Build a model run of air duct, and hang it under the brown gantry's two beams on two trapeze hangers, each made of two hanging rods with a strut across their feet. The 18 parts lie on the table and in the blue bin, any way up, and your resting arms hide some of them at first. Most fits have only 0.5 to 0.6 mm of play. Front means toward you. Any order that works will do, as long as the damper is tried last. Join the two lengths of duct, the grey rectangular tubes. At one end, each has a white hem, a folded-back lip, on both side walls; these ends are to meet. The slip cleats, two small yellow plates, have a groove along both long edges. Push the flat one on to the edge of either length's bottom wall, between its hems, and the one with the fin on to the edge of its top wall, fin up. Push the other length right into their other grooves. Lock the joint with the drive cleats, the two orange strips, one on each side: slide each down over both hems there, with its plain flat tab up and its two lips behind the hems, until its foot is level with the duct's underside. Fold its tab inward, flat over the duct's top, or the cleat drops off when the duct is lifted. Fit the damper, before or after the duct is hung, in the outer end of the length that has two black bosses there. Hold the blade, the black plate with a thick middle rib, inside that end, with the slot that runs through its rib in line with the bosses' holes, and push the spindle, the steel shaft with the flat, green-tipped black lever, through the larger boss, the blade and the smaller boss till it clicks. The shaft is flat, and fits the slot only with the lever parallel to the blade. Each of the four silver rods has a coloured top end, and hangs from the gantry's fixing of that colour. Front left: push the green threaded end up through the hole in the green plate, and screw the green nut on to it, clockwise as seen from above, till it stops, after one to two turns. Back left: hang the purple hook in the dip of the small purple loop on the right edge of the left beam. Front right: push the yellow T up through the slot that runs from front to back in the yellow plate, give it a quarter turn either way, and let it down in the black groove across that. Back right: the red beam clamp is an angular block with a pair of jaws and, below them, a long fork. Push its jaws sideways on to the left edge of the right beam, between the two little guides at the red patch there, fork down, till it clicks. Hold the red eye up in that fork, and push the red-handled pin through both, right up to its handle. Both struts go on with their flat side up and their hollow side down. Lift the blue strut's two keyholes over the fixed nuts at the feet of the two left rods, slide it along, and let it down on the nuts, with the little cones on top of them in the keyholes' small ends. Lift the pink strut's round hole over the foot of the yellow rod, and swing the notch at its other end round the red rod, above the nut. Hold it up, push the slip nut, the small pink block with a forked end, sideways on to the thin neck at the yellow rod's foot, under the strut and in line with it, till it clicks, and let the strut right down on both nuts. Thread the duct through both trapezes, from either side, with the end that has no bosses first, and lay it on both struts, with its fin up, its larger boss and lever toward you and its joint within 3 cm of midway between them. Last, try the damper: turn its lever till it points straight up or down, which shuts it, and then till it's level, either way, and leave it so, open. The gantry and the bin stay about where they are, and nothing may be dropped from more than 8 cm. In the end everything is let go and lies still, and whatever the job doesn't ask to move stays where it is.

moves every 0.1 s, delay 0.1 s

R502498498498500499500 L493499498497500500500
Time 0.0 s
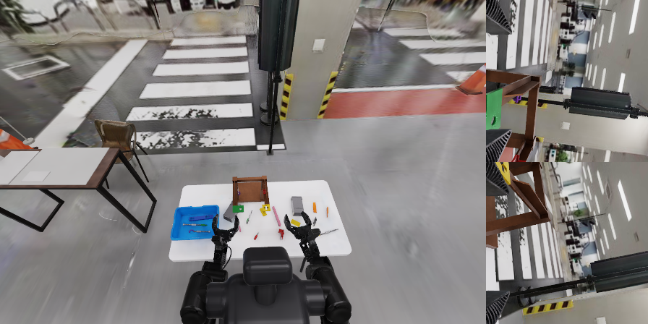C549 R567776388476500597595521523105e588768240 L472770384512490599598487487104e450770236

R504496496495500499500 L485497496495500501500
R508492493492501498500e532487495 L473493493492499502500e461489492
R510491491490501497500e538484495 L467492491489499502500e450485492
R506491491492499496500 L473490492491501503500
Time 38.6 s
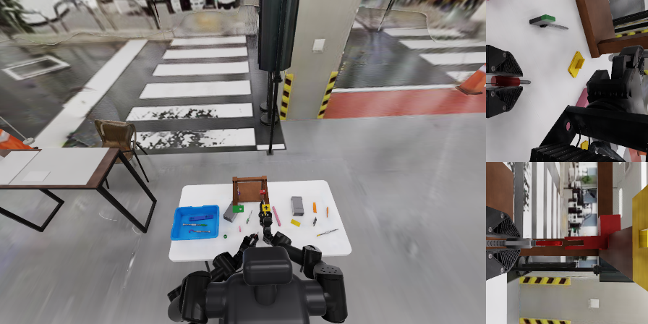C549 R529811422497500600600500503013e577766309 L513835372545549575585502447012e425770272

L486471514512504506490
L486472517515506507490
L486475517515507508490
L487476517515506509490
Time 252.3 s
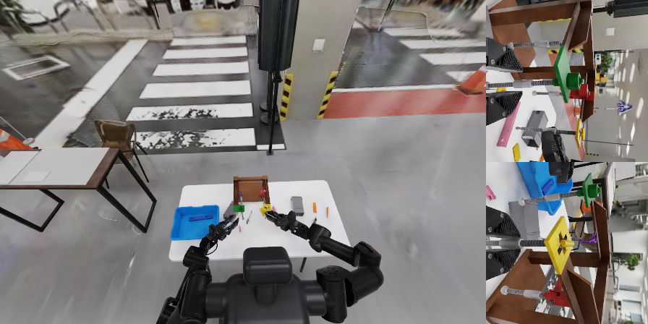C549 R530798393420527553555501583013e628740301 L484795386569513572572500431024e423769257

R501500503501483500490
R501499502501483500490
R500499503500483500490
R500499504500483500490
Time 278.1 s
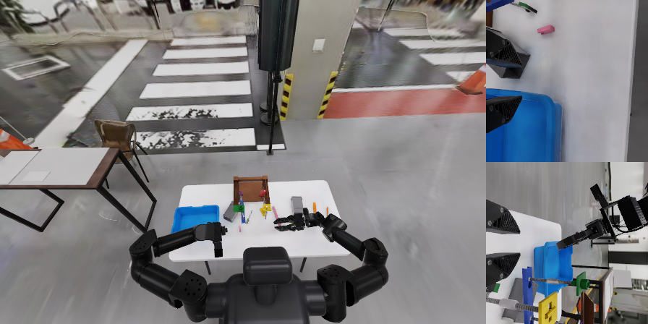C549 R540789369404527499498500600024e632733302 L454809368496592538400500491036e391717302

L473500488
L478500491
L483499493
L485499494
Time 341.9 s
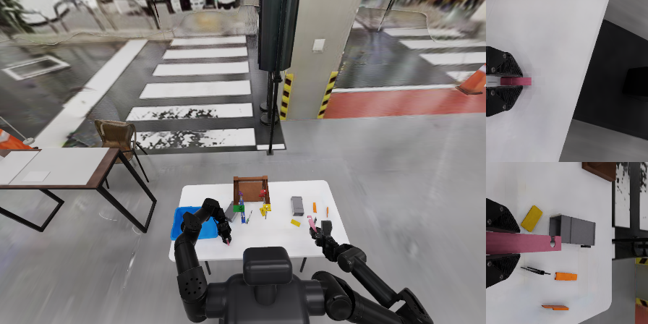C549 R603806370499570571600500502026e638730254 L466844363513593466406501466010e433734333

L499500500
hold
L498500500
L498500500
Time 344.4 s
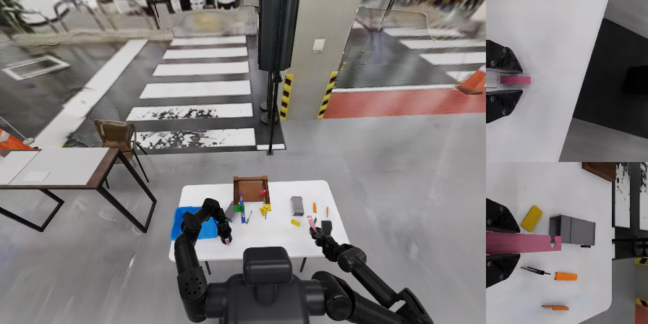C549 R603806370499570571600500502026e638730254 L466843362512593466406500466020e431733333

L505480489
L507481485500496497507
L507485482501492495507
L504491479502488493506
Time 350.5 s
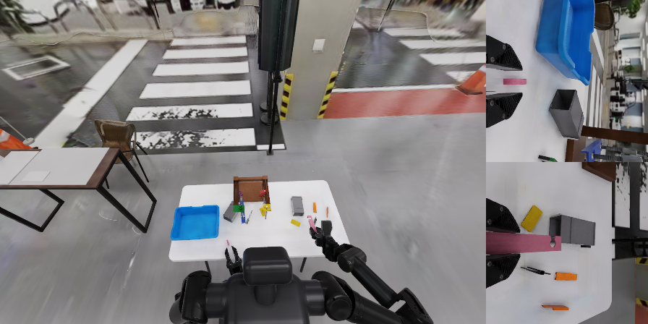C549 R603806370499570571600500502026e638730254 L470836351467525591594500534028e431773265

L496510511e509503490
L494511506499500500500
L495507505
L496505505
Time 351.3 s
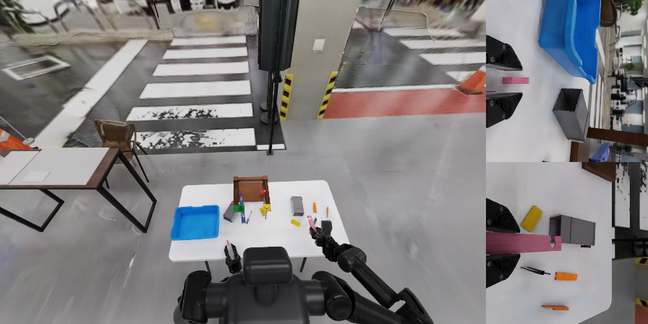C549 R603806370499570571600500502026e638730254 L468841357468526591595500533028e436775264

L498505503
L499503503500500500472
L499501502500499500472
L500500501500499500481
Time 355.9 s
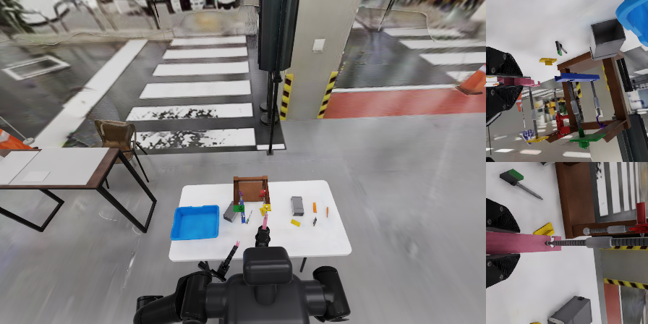C549 R528823380518550585598501479026e582776271 L482811346548513587522402502009e399749258

R500498501 L502505510500502494492
R500500499 L504507508500503492492
L503507510501502493492
L502507508500502495492
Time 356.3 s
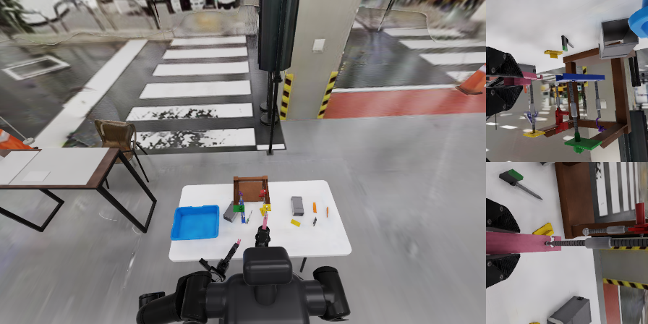C549 R528823380518550585598500479026e583776274 L483814350553506585509400501009e400751261

Re507498511 L502505505500502495492
Re507498511 L501504506500501496492
L502505505500501496492
L502505506500501496492
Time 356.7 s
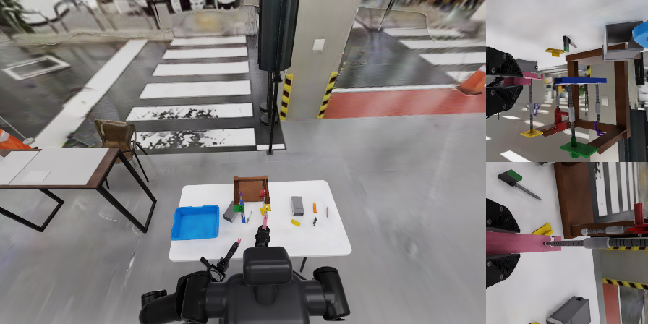C549 R528822380518549585598501479026e585776275 L484816352555502583503400501009e402753263

L501505505
L501501503
hold
hold
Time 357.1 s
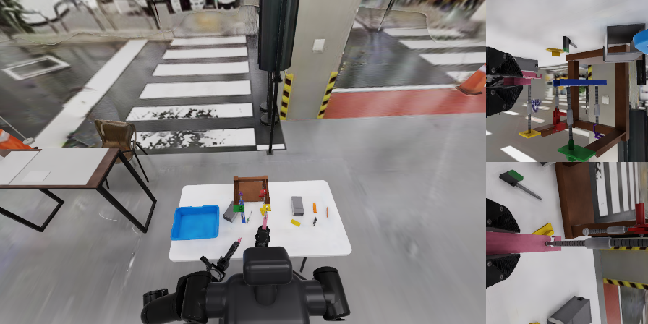C549 R528823380518550585598501479026e585776276 L484817354556502583501400501009e403754264

hold
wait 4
R501500506
R503500512
R505499522499500500490
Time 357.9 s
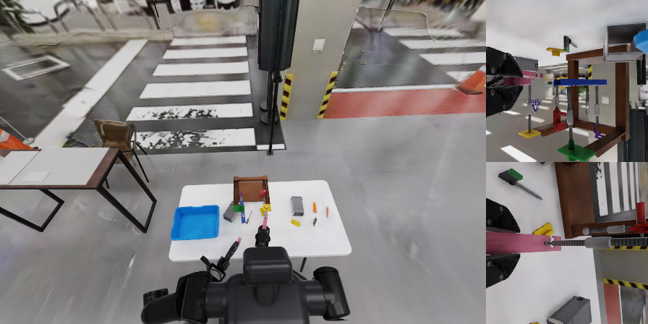C549 R528823382518550585598501479026e585775278 L484817354556501583501400501009e403755264

R506499528498500500490
R507497531
R506498527499500500490
R504499520e502496519
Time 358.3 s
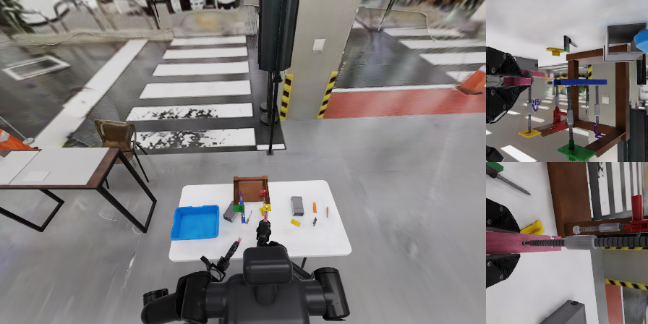C549 R530823392518552584598500479026e584775284 L484817354556501583501400501009e403755264

R503498516e503496518
R503498514
R502499511499500500490
R502500509
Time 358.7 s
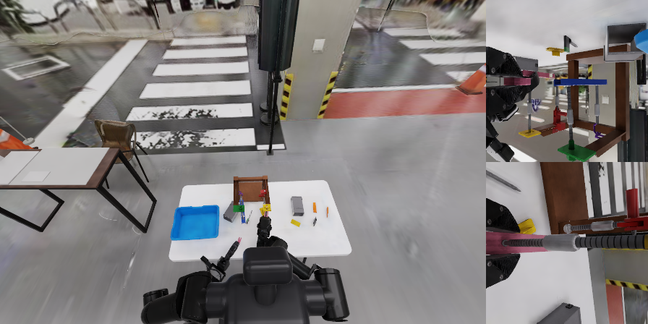C549 R531823397518552583598500479026e585774289 L484817354556501583501400501009e403755264

R501498506
R500499505
R500499506e503497510
R501499507e504496511
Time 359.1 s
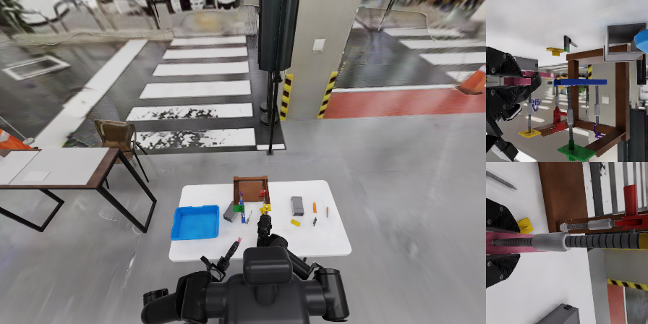C549 R532823400518553583598500479026e585773291 L484817354556501583501400501009e403755264

R502498507
R500499505
R500499503
hold
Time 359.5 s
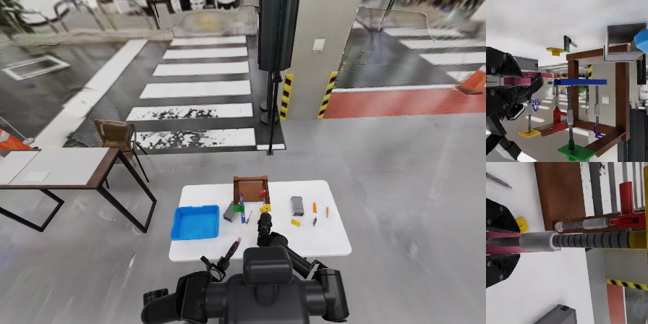C549 R533822402518553583598500479026e585772294 L484817354556501583501400501009e403755264

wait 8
R499499500
R499498500
R500496500
R501496500
R501497500
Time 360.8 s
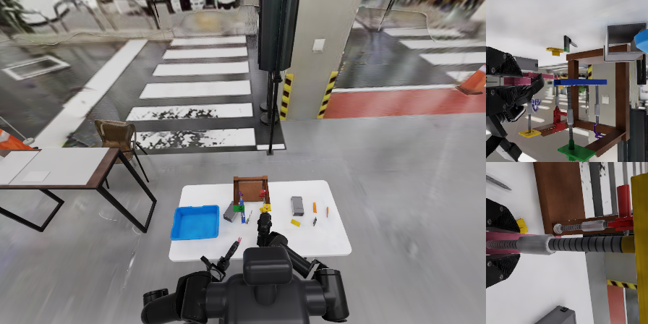C549 R532821402517553583598500479026e585772294 L484817354556501583501400501009e403755264

Re505497505
Re505497505
hold
R502502499
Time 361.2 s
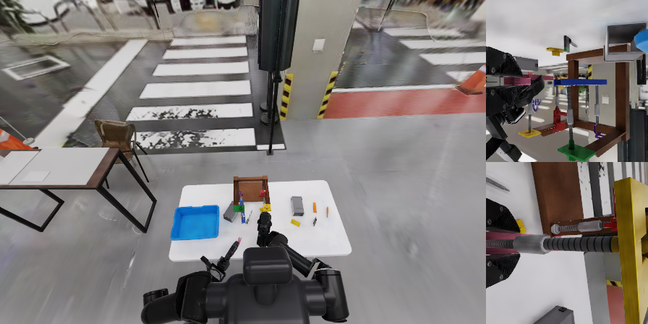C549 R532820402517553583598500479026e586771295 L484817354556501583501400501009e403755264

R502502499
R502501500
hold
hold
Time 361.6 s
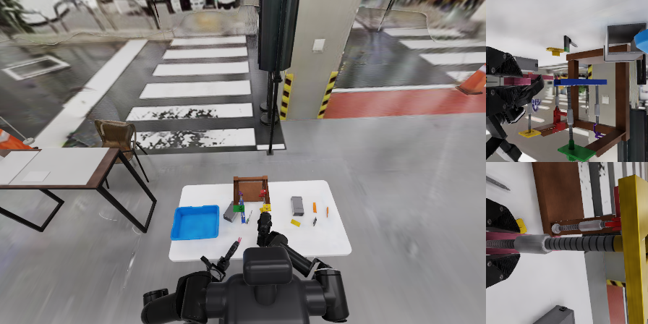C549 R532821402518553583598500479026e586771295 L484817354556501583501400501009e403755264

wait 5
R500499500
R500498500
R500495500
R499493500
R499492500
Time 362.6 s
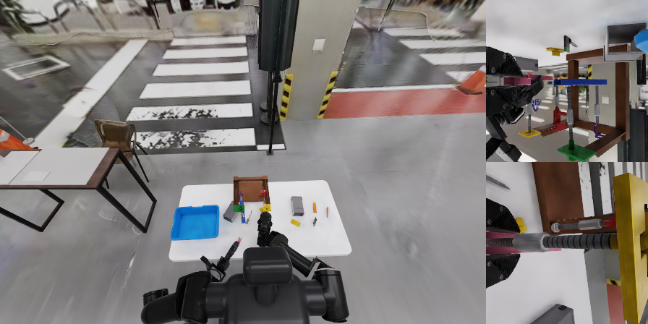C549 R532820402518553583598500479026e587771295 L484817354556501583501400501009e403755264

R499492500
R500493501
R500495501
R500497501
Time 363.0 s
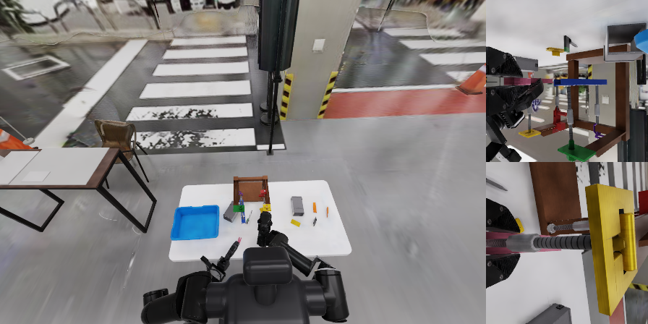C549 R532818402518553583598500479026e588771296 L484817354556501583501400501009e403755264

Re503498504
hold
hold
hold
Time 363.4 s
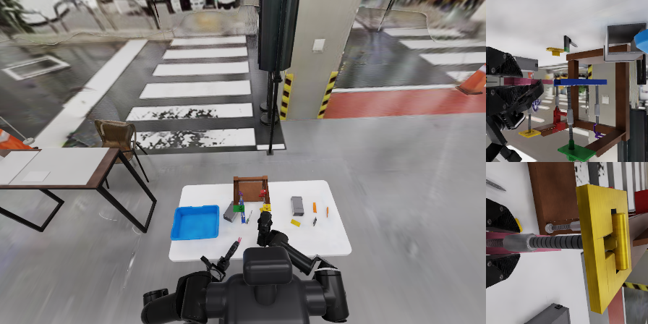C549 R532817402518553583598500479026e588770297 L484817354556501583501400501009e403755264

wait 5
R500498500
R500497500
R500497500
hold
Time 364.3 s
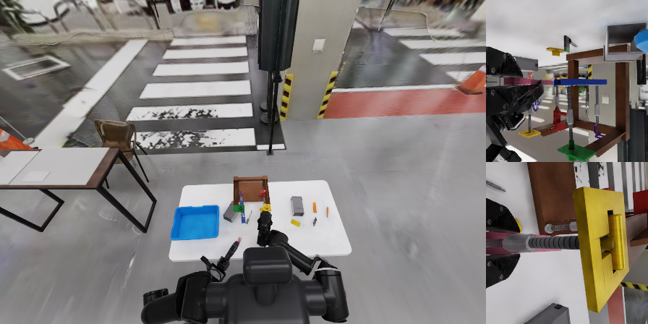C549 R532817402518553583598500479026e588770297 L484817354556501583501400501009e403755264

hold
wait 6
R500496500
R500491500
R499488501
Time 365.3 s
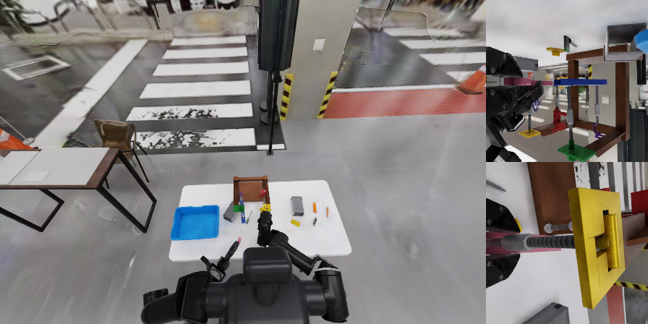C549 R532816402518553583598500479026e589770297 L484817354556501583501400501009e403755264

R499488501
R500493500
R500497500
hold
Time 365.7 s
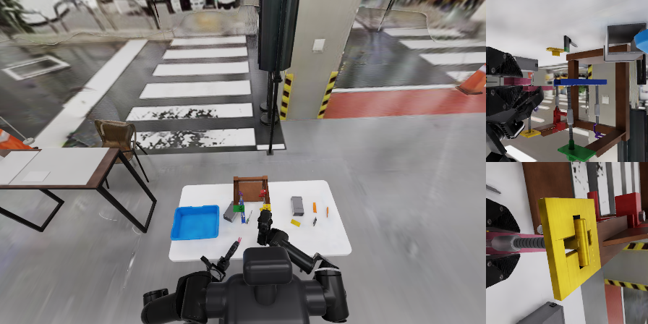C549 R532812402518553583598500479026e590770298 L484817354556501583501400501009e403755264

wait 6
R499500500500499500490
R499500501500497500490
R499500501500496500490
R499499501500495500490
R498499501500495500490
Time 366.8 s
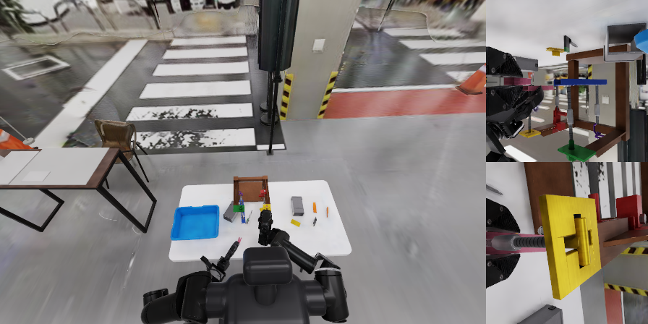C549 R532812402513553584599500484026e592769298 L484817354556501583501400501009e403755264

R499499501500496500490
R499499501500496500490
R499499501500495500490
R499500501501495500490
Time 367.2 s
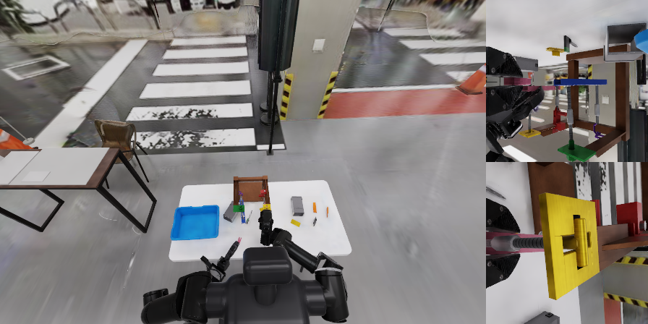C549 R531812402508554584600500490026e595768298 L484817354556501583501400501009e403755264

R499500500501496500490
R499500500500496500490
R498499500500495500490
R499499501500495499490
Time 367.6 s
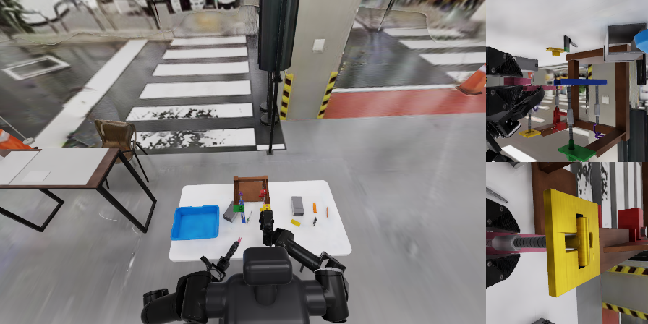C549 R531812402503553585600500496026e597767298 L484817354556501583501400501009e403755264

R499499500500496500490
R499499501500497500490
R499499500500497500490
hold
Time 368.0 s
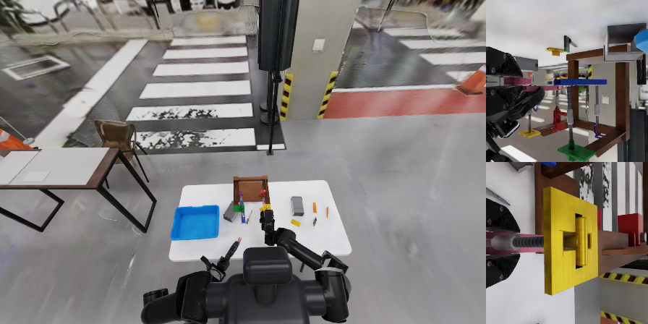C549 R530812402499553585600500501026e599766298 L484817354556501583501400501009e403755264

hold
hold
hold
L506501503500499499492
L512501506500498499492
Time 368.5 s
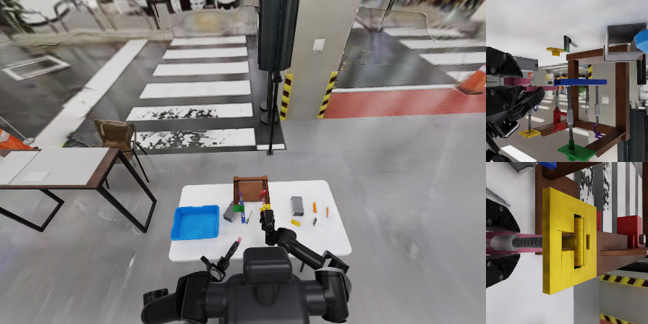C549 R530812402498553585600500502026e600766298 L485817354555501583501400501009e404755264

L521500512501495500492
L527500516501494501492
L522500510500496500491
L520501511500495500492
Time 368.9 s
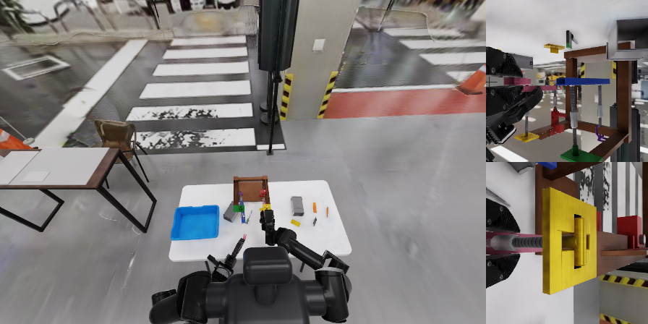C549 R530812402498553585600500502026e600765298 L494817359550500587500400501009e412763264

L525502515500494500492
L530499514501494499491
L526501515501494501491
L529502516500494501491
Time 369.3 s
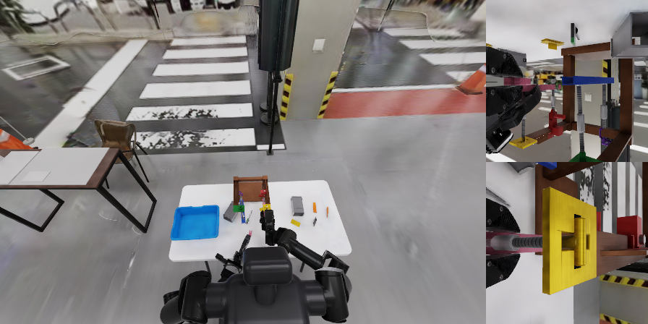C549 R530812402498553585600500502026e600765298 L503817364543500590500400500009e422769265

L527500515500494500491e537516501
L527501515500494500491e540514501
L526503516500493500492
L526502516500494500491
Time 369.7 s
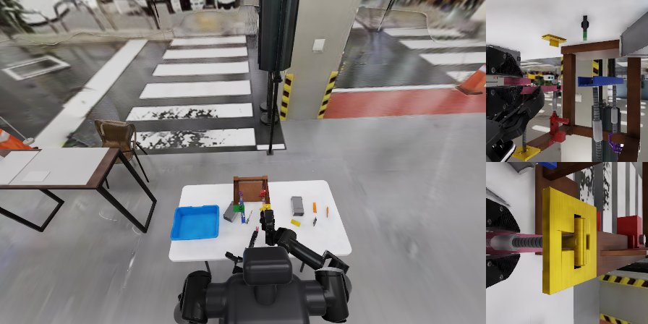C549 R530812402498553585600500502026e600765298 L515817371535500594499400500009e437775266

L522501513500495501491
L517502510500496501491
L515502508500497501491
L511501507500497501492
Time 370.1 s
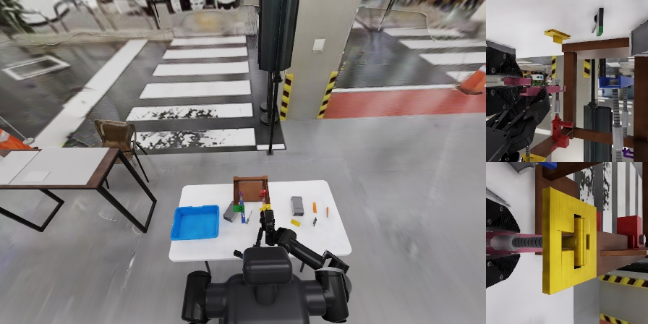C549 R530812402498553585600500502026e600765298 L524817376527500596499400500009e451778270

L509501505
L507501503501499501492
L505501503501498501492
L506501503e507500511
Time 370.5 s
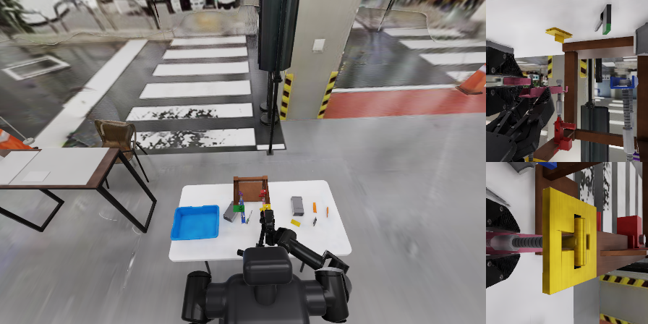C549 R530812402498553585600500502026e600765298 L528817378525500597500400500009e456778272

L506500504e505499512
L507499504501499501491
L504501502
L502501501
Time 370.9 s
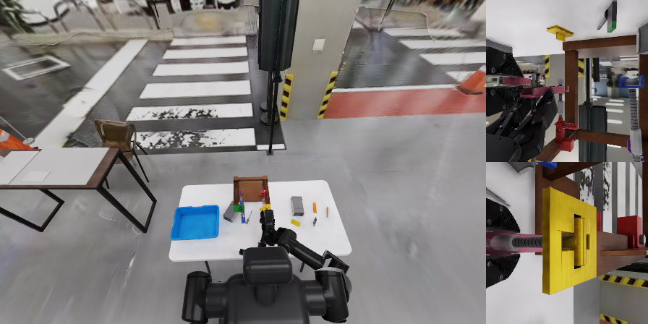C549 R530812402498553585600500502026e600765298 L530817379523499597500400499009e459778274

L498502501
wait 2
L499500502
L499500503
L499500505
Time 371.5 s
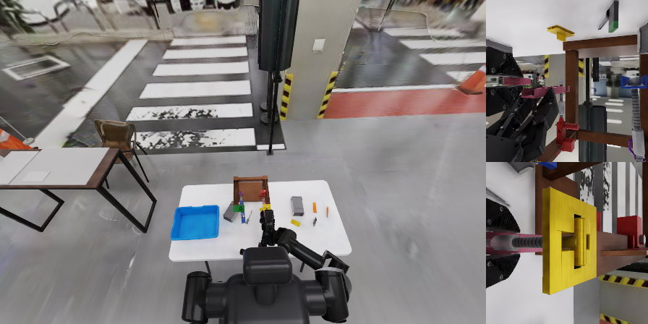C549 R530812402498553585600500502026e600765298 L530817380523499597500400499009e460778274

L499501506
L500500507
L500500507499500499492e499499512
L500500505e498499512
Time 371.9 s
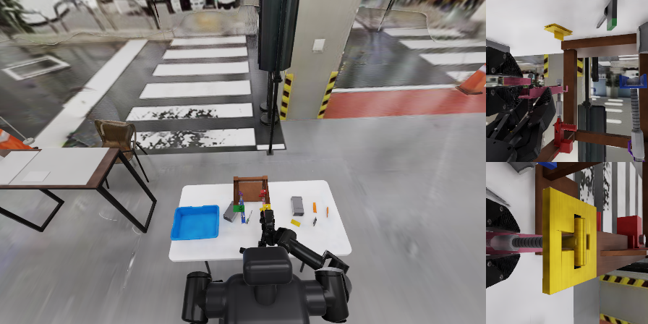C549 R530812402498553585600500502026e600765298 L530817382523500597499400500009e460778276

L501497504
L501499501
hold
hold
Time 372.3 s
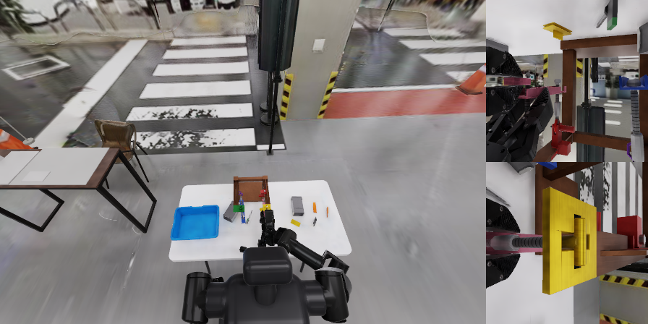C549 R530812402498553585600500502026e600765298 L530817384523500597499400500009e460777279

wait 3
L500500501
L500500502
L500500503
L499500503500499501492
L499500503
L500499503e498499509
L501499504e497498510
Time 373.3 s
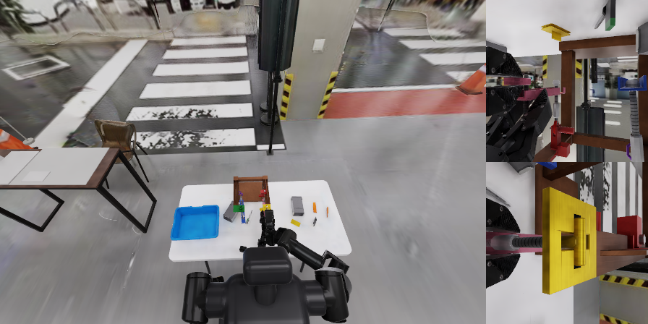C549 R530812402498553585600500502026e600765298 L529818384522500598500400501009e460777280

L501497504
L500499504
L500500504
L500499505
